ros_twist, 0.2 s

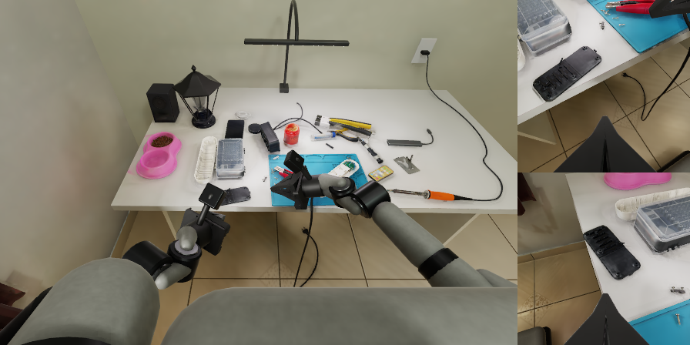R 508 10 100, 27 85 -45, 95 -30 0, 0. L 409 144 106, 74 -37 -56, -50 -87 -7, 0. Base. Camera 61 60 639, 69 -1 -73, 0 -100 1

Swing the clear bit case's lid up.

right_twist: {linear: {x: 0.000, y: 0.000, z: 0.000}, angular: {x: 0.00, y: 0.00, z: 0.00}}
right_gripper: {position: 0.000}
left_twist: {linear: {x: 0.000, y: 0.000, z: 0.000}, angular: {x: 0.00, y: 0.00, z: 0.00}}
left_gripper: {position: 0.000}
cmd_vel: {linear: {x: 0.051, y: 0.004}, angular: {z: 0.00}}
